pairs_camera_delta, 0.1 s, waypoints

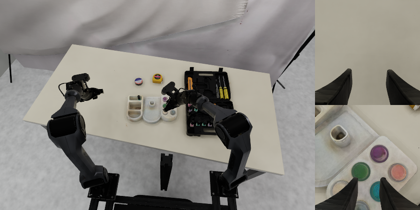R 69 -15 1014, -33 11 94, 73 -60 33, 25. L -358 -41 994, -8 17 98, 97 -22 11, 39. Camera 962, -2 -51 -86

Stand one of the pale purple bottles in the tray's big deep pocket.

R: position x=+68 y=+22 z=-15 rotation rx=+1.8 ry=-2.2 rz=+1.5 grip=-1 | L: position x=+0 y=+0 z=+0 rotation rx=-0.1 ry=-0.1 rz=+0.2 grip=+1
